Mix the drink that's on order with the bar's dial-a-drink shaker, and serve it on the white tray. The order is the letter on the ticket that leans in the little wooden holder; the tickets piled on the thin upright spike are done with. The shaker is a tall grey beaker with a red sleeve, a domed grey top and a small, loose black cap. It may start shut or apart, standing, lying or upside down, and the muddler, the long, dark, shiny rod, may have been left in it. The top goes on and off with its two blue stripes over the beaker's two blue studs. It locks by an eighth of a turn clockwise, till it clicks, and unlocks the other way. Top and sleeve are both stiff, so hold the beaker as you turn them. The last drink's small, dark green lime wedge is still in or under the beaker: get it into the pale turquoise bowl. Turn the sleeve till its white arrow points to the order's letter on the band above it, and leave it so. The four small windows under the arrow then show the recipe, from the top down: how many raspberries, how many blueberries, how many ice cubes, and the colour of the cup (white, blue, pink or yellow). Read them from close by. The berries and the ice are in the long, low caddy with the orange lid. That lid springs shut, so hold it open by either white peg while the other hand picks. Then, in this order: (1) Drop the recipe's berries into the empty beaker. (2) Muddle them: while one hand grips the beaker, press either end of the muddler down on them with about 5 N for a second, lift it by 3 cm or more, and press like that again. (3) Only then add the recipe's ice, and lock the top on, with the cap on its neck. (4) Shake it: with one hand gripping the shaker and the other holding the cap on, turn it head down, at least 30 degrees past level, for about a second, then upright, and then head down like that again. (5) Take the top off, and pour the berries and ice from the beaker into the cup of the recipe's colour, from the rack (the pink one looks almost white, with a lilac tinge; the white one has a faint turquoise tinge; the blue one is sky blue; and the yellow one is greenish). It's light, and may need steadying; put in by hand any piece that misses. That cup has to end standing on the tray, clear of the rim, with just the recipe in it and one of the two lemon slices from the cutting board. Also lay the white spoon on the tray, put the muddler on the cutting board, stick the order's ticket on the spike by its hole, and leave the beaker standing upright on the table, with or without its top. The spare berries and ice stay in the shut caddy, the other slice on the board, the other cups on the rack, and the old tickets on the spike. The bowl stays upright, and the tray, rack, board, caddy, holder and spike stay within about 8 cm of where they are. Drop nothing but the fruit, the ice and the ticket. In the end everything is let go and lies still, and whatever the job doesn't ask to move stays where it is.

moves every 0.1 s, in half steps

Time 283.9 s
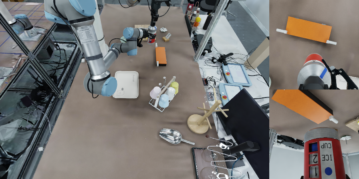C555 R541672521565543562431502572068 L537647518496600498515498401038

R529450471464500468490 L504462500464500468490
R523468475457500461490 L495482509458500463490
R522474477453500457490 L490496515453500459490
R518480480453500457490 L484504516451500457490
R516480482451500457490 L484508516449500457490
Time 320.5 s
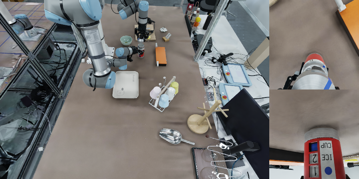C555 R519729539565542564430499572068 L516701536498600497583500445072

R500506498 L504492498
R500506498 L504494498
R500506498 L502494498
R500506498 L502494500
R500506498 L502496500
R500506498 L502496500
R500506498 L502496500
R500506498 L502496500
R500506498 L502496500
R500506498 L502496500
R500506498 L502496500
R500506498
R500506498
R500506498
R500506498 L516520536
R500506498 L542556606498500500490
R500506498 L555574645
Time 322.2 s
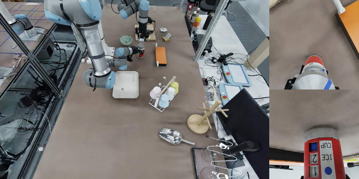C555 R519729539565542564430499572068 L518702540498600496583499445072

R500506498 L549566629
R500506498 L533548595
R500506498 L518528556
R500506498 L509514529
R500506498 L504508514
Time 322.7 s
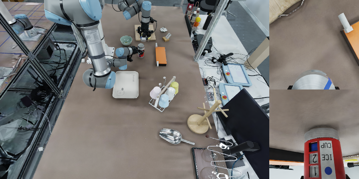C555 R519729539565542564430499572068 L523709554498600495583499445072

R500506498 L501506508
R500506498 L500504504
R500506498 L500504504
R500506498 L500504502
R500506498 L500504502
R500506498 L500504502
R500506498 L500504502
R500506498 L500504502
R500506498 L500504502
R500506498 L498504504
R500506498
R500506498
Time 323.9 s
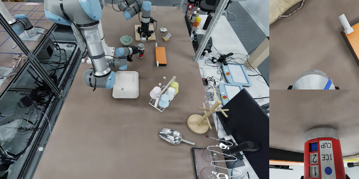C555 R519729539565542564430499572068 L523709554498600495583499445072

R500506498
R500506498
R500506498
R500506498
R500506498 L503516506
R500506498 L509558527498500502490
R500506498 L519616560
R500506498 L523672600
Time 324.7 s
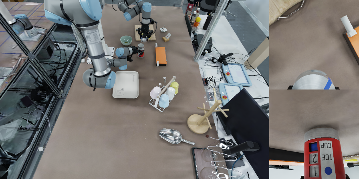C555 R519729539565542564430499572068 L524715558498600495583499445072

R500506498 L521704632
R500506498 L515666613
R500506498 L509656618
R500506498 L503620598498500500490
R500506498 L502584572
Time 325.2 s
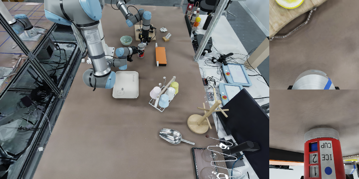C555 R519729539565542564430499572068 L527740574497600494583499445072

R500506498 L499554546
R500506498 L499530526
R500506498 L499516512
R500506498 L501508506
R500506498 L500506504
